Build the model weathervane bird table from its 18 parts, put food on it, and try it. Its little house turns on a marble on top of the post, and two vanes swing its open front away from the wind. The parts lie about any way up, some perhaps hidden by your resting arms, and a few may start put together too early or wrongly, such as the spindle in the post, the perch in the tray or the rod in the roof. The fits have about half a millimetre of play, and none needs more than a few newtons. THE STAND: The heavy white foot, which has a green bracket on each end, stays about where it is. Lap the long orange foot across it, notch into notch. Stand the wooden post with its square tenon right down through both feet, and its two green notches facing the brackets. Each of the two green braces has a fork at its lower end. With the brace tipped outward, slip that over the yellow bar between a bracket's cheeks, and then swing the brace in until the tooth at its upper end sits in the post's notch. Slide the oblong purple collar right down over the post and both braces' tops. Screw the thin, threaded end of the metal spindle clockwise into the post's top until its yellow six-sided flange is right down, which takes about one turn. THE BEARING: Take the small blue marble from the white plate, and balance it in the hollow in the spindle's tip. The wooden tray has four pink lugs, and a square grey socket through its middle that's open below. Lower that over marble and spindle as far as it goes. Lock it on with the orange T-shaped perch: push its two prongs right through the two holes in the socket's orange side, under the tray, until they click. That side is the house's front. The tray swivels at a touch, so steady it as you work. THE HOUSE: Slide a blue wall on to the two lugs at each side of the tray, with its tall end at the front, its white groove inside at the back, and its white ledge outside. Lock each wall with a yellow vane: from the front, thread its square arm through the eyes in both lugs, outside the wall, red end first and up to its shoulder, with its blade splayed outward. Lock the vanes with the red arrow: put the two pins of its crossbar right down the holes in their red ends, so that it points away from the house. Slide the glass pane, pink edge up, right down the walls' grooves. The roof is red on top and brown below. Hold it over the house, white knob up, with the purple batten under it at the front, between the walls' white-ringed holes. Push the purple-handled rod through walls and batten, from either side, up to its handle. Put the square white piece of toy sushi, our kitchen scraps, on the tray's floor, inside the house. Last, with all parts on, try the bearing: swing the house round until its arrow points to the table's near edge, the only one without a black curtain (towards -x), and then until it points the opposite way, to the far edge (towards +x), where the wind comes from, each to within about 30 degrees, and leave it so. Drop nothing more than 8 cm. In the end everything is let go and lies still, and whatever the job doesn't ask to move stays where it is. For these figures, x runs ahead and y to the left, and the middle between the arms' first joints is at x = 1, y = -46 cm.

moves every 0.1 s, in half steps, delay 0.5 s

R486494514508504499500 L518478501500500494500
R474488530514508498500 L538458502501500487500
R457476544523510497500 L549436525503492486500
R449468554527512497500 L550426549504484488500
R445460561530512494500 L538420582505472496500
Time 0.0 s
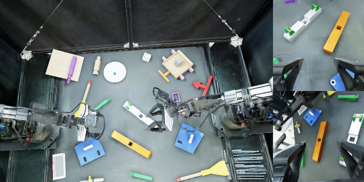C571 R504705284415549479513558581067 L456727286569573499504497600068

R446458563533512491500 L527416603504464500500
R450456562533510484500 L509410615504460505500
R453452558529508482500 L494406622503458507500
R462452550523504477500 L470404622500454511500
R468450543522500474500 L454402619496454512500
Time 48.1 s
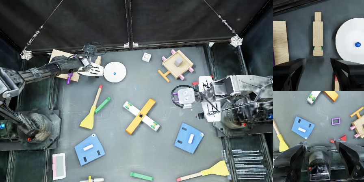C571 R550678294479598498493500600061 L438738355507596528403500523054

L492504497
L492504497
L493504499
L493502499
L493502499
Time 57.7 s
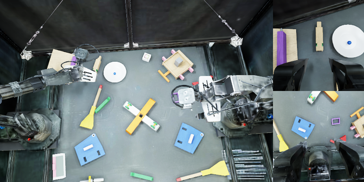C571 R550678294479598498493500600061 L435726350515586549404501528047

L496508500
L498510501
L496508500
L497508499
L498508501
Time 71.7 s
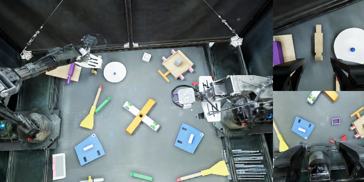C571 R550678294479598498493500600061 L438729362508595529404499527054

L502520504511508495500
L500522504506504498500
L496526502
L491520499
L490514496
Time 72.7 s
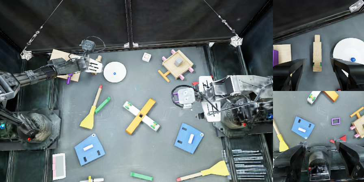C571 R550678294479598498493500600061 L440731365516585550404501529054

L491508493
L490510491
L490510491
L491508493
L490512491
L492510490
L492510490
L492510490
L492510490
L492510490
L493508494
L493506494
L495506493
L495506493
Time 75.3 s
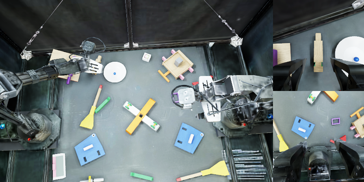C571 R550678294479598498493500600061 L439736366515586549404500529054

L505508511
L503504507
L502500506
L500498506
L502496506
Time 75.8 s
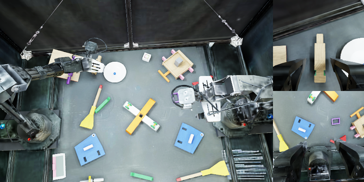C571 R550678294479598498493500600061 L439742369514586548404500528054

L502496506
L502494504
L500496504
L502494504
L499496503
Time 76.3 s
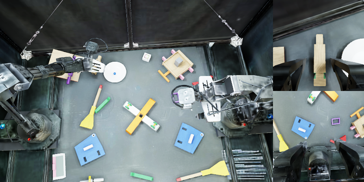C571 R550678294479598498493500600061 L440743370514586549404500529054

L502494504
hold
L502496504
hold
L501496502
hold
L501498502
L503498503
L502500504
L499504503
L499504503
L501506502
L501506502
L501506502
L501504502
L500504500
L500504500
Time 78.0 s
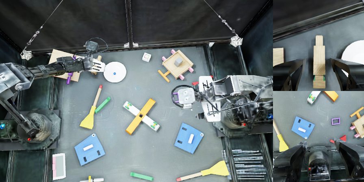C571 R550678294479598498493500600061 L440743371514586549404500528054

L500506500
L497508499
L499510498
L498512496
L500500500500500500500
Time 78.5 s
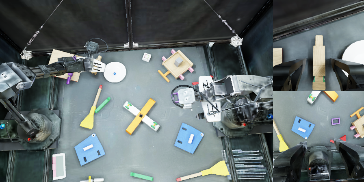C571 R550678294479598498493500600061 L440744371515586549404500528054

hold
hold
hold
hold
L500500500500500500460
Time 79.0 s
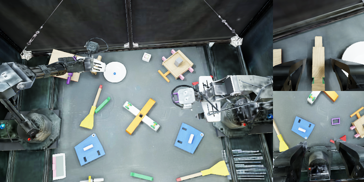C571 R550678294479598498493500600061 L441744372515585550404501528054

L500500500500500500460
L500500500500500500460
L498502501500500500478
L499502498500500500478
L499502498501500502478
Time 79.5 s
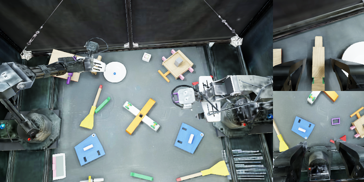C571 R550678294479598498493500600061 L441744372515585550404501528041

hold
hold
hold
hold
R494508502496496495506
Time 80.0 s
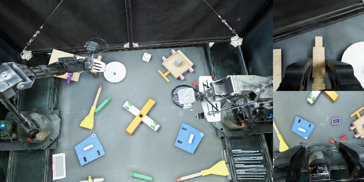C571 R550678294479598498493500600061 L441744372515585550404501528023

R487516505493494488506
R477530512485492480500
R469536513479488474500
R457548518468486470500 L502488499
R450556521459484469500 L501474497
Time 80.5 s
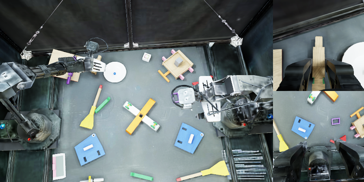C571 R550678294480598497491501600064 L441744372515585550404501527023

R443562524447486472500 L503446497501506502490
R441566524440490475500 L509420496503510501490
R436564524434494486500 L529402482507528512490
R436562522432498493500 L545398466511546521490
R439558521434504503500 L558406452513562531490
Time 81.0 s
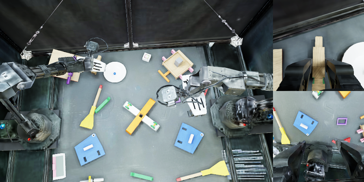C571 R543689297502598478483522596067 L440744371514586549404500527023

R442550517437508509500 L559416448516568534490
R449540517445512514500 L555430445516570534490
R452532515453514517500 L556436447517570536490
R460522514464512517500 L556446447519570535490
R468516511470512517500 L558452446519570535490
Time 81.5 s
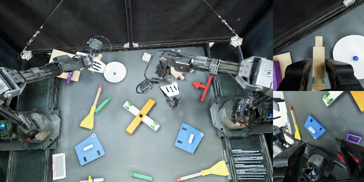C571 R530705303515575436484566573067 L445728365513586549416483552023

R477506507477508514500 L558458446522570537490
R484498504485506511500 L556460447523570536490
R490492502493504509500 L557464449523570536490
R494488500497502508500 L558466446523570536490
R496486502498500505500 L558470446525568535490
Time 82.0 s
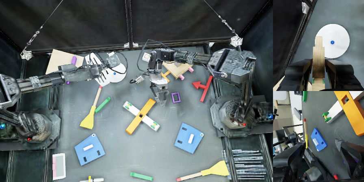C571 R521716307502550414484585549067 L456719352513585551465456583023

R500486500 L560474445526568537490
R498484501 L559478443529568538490
R498484501499500507500 L559478443529566538490
R498486501498500505500 L558480441530566537490
R500486500 L558480441532566536490
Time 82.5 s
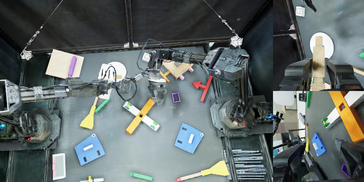C571 R519718308498545411483588545067 L467713340517580557528441575023

R500486500 L559482439534566536490
R498484501 L562484440534564536490
R498484501 L560490441537564537490
R498484501 L561496438539562536490
R498484501 L557506440540560533490
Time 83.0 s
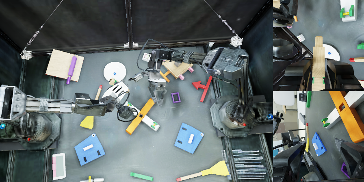C571 R519718308498545411483588545067 L479710326525574563577446533023

R498484501 L556512442541558531490
R500486500 L554520447537552528490
R498484501 L549528450536546524490
R498484501 L539534458530538520490
R500486500 L535536464526534515490
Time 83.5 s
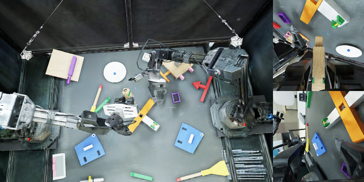C571 R519718308498545411483588545067 L491710313537564568593471477023

R498484501 L521536478516522508490
R498484501 L509536490509510505490
R498484501 L501528497
R500486500 L498520501
R499486498 L496510502
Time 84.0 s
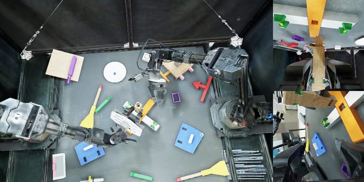C571 R519718308498545411483588545067 L500718302549555568582498443023

R498484501 L498504501
R498484501
R498484501
R500486500 L496498502
R500486500 L496498502
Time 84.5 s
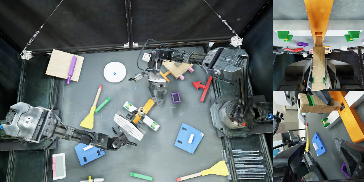C571 R519718308498545411483588545067 L502724301551553568580502439023

R498486501
R498486501
R500488500
R500488500
R498488501
R500488500 L498496501
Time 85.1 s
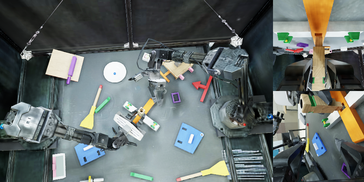C571 R519718308498545411483588544067 L502724301550553568579502439023

R500486500
R497486499 L500494500
R500488500 L502494499
R498488501 L502496499
R500488500 L502494499
R500488500 L502494499
R500488500 L502494499
R500488500 L502496499
R500488500 L503496501
R500488500 L502496499
R500488500 L501494502
R500492500 L500496500
R500494500 L502494499
L503494501
L500496500
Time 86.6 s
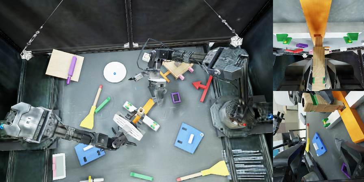C571 R519717308498544410482588544067 L501725301550553568579502439023

L502494499
L503494501
L502494499
L502494499
L503494501
L503496501498498496490
L502498499497496493490
L502498499496496491490
L501500502497498493490
hold
L499504503
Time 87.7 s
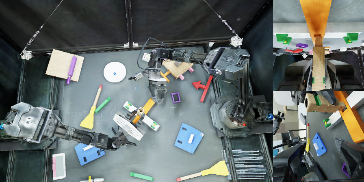C571 R519716308497544410481588544067 L501725301550553568580502440023

hold
hold
hold
hold
hold
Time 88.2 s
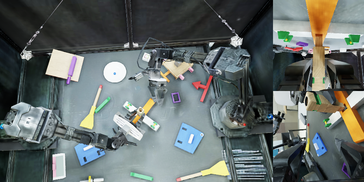C571 R519716308497544410481588544067 L501724301552552568581497441023

L499502503500498500490
L500500504
L502500504
L500502504501498502490
L500502504
L500502504
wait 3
L502500504
L502502504
hold
hold
L504496500
L503498501
L503496501
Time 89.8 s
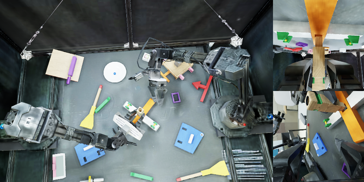C571 R519716308497544410481588544067 L501725301551553568581497442023

hold
hold
L504498498
L503496501
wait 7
L502502499
L500504500
L500508500
L500510500
L500510500
L498510501
L499514498
L499518498
L499516498
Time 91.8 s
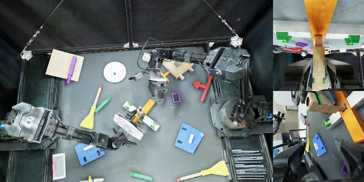C571 R519716308497544410481588544067 L502725301551553568581498441023

L500518496
L499520498
L499516498
L499516498
L499520498
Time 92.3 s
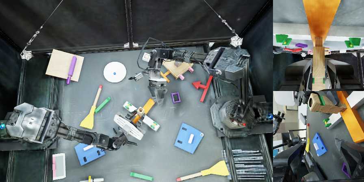C571 R519716308497544410481588544067 L502727301551552568581497441023

L500516500
L499518498
L499518498
L499516498
L499510498
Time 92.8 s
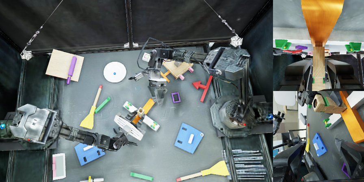C571 R519716308497544410481588544067 L502730301551552568581498442023

L499506498
L497506499
L499506498
L499508498
L499506498
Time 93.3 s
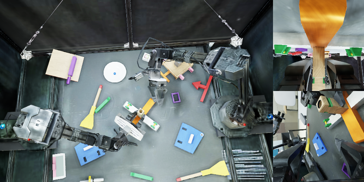C571 R519716308497544410481588544067 L502732301551552568581498442023

L497506499
L499506498
L499508498
L497506499
L499506498
L499506498
L497506499
L499506498
L497506499
L499508498
L497506499
L499506498
L497506499
L499506498
L499506498
L497506499
L499508498
L497506499
L499506498
L498504501500500500531
L499502503500498500531
L498504501500500500525
L498504501500500500506
L498504501
L496506502
L498504501
L498504501
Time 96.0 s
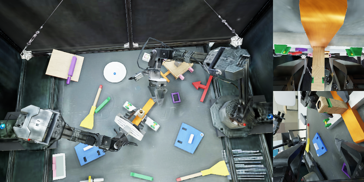C571 R519716308497544410481588544067 L502732301551552568581498442053

L498504501
L498504501
L498504501
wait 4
L492494490
L483486479
L469472461
L461454442
L464450424480490489491
L470452417461478479491
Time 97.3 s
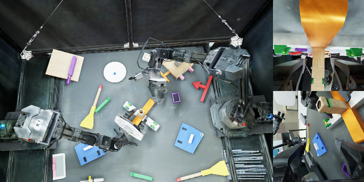C571 R519716308497544410481588544067 L502732301550552569581498442053

L480458415445468471495
L491460415437464468500
L495466415434460467500
L497470413432460467500
L498476410433458469500
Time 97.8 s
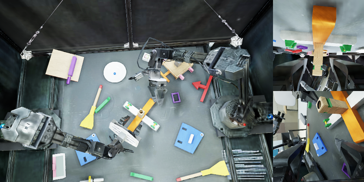C571 R519716308497544410481588544067 L495726290548557567585489449045

L498478410433458469500
L498482410432456472500
L499482409433456474500
L499486409433454474500
L499490409434454475500
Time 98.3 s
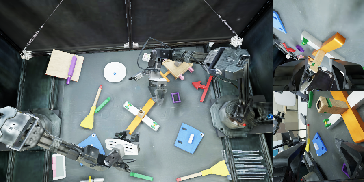C571 R519716308497544410481588544067 L492722275543574551588453493045

L499494409433454478500
L501494407433454480500
L501496409435454484500
L501500413437456485500
L500504422443462489500
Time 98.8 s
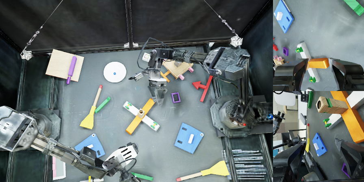C571 R519716308497544410481588544067 L490722258543586528570449550045

L499508429449466491500
L497512441456472494500
L494514448462476496500
L501524461475486497500
L508532471485494500500
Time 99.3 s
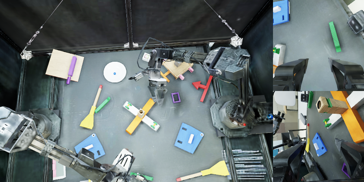C571 R519716308497544410481588544067 L490725241547588504538476589045

L505528481494500500500
L505520487
L506508489
L504500490
L504494490
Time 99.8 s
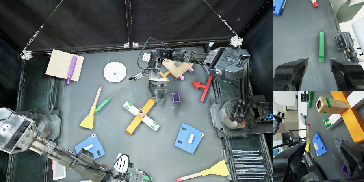C571 R519716308497544410481588544067 L491729233549587491521498598045

L506494489
L504492490
L504494490
L504494490
L504492490
